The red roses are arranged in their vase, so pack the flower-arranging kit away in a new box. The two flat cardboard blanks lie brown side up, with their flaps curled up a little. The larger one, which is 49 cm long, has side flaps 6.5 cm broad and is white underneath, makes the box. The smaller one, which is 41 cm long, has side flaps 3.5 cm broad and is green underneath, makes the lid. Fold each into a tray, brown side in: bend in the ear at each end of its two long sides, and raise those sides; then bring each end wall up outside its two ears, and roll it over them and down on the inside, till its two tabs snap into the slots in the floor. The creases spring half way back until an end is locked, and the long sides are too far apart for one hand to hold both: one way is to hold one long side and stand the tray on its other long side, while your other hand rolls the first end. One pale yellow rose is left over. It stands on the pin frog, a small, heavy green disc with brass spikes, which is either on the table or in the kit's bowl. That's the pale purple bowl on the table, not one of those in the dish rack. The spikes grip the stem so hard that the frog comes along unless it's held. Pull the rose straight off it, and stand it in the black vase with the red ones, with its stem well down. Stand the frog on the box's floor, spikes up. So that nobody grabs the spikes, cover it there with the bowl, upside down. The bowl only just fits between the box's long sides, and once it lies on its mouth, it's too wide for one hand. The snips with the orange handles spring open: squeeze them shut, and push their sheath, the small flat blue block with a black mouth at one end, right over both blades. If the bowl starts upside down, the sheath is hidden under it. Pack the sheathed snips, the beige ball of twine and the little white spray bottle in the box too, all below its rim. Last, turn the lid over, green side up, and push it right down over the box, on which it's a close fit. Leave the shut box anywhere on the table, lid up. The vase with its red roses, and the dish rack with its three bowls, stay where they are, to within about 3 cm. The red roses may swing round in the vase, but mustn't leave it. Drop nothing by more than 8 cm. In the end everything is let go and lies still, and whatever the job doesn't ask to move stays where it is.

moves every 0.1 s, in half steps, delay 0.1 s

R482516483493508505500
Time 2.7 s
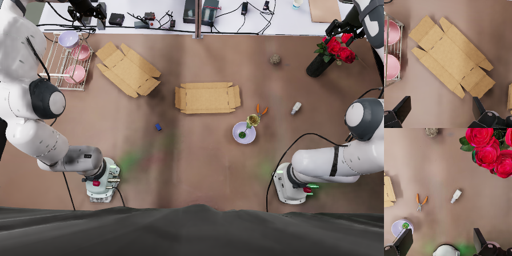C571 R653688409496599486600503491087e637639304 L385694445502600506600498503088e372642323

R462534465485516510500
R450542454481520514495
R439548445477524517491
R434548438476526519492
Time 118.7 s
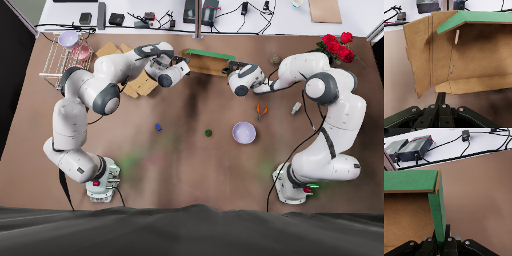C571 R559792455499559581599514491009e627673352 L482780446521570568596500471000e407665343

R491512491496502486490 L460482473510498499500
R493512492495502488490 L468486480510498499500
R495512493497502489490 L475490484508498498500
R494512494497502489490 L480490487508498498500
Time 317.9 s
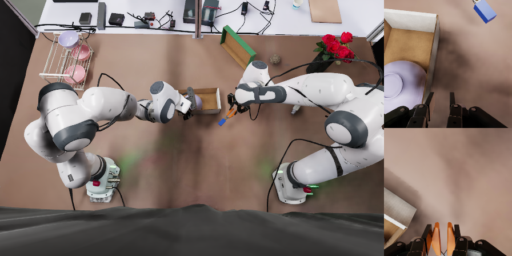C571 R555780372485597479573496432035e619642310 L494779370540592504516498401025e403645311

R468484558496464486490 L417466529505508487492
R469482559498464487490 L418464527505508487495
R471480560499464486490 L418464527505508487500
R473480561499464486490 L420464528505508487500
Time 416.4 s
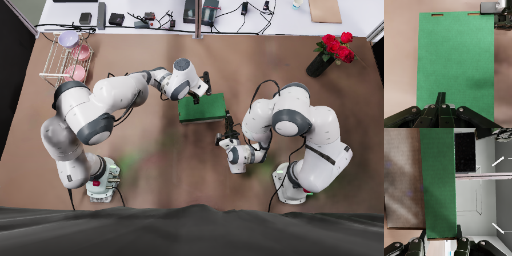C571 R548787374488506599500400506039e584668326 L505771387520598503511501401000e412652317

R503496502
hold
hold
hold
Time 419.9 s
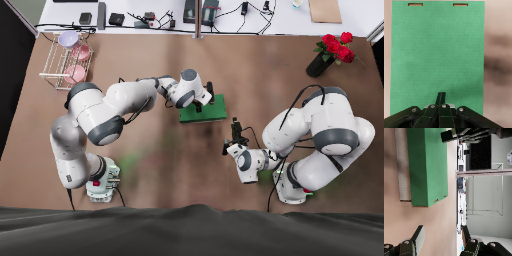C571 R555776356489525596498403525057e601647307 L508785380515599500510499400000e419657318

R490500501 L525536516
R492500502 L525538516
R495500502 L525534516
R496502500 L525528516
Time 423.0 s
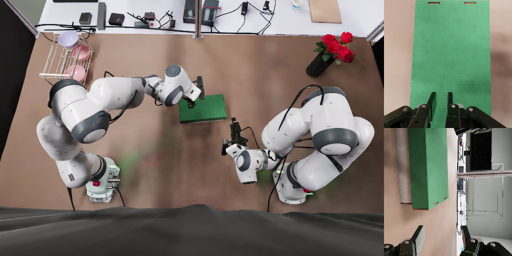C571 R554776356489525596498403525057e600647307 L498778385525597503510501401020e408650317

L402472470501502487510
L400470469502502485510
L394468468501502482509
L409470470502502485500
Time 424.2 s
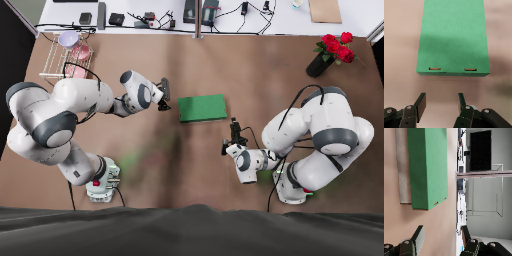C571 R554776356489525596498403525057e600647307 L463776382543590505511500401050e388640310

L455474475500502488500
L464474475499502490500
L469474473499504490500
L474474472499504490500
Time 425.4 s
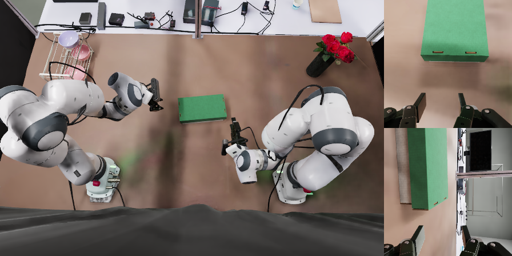C571 R554776356489525596498403525057e600647307 L453776382546588506511501401050e382638307

L496476479499502493500
L497476485501502494500
L500482491
L503490495
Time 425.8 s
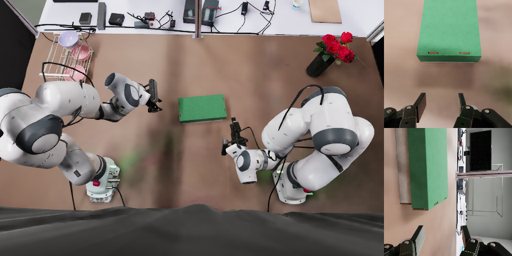C571 R554776356489525596498403525057e600647307 L452773379549587505509500400050e379637304

L504500500
L505506503
L504508505
L503508506
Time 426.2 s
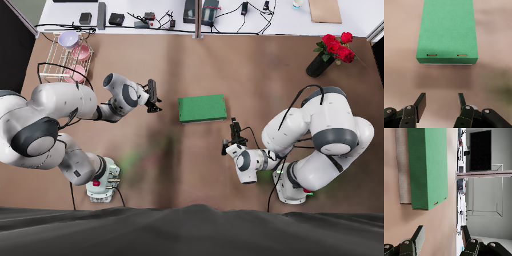C571 R554776356489525596498403525057e600647307 L452772378550586505509500400050e377637303

L502508505
L501508507
L501508507
L501508507
L502508505
L503506506
L503504506
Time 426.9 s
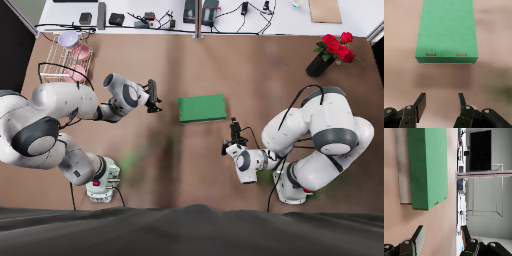C571 R554776356489525596498403525057e600647307 L452772378550587505509500400050e378637303

L503502506
L502500505
hold
hold
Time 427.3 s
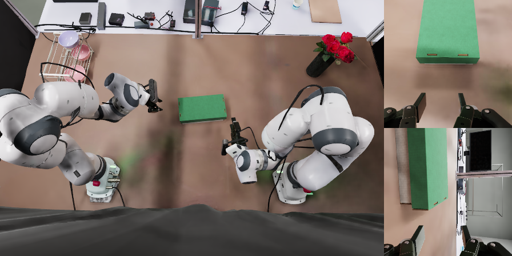C571 R554776356489525596498403525057e600647307 L453773379549587505509500400050e379637304

hold
hold
hold
hold
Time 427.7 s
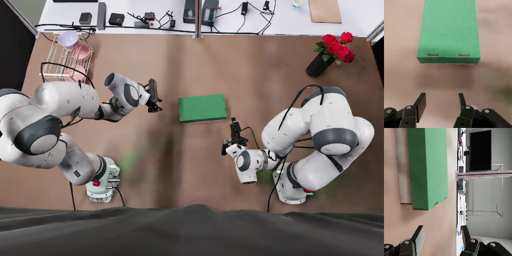C571 R554776356489525596498403525057e600647307 L453773379549587505509500400050e379637304

hold
hold
hold
hold
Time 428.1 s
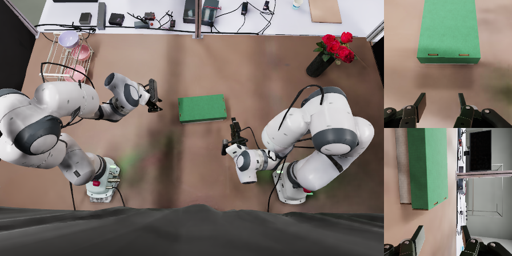C571 R554776356489525596498403525057e600647307 L453773379549587505509501400050e379637304

hold
hold
hold
hold
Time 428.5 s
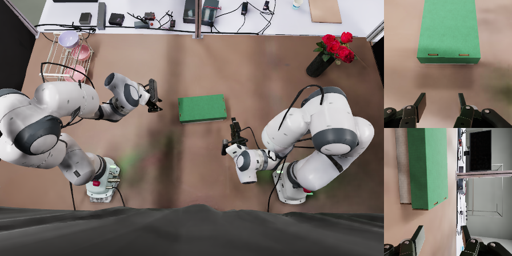C571 R554776356489525596498403525057e600647307 L453773379549587505509501400050e379637304

done
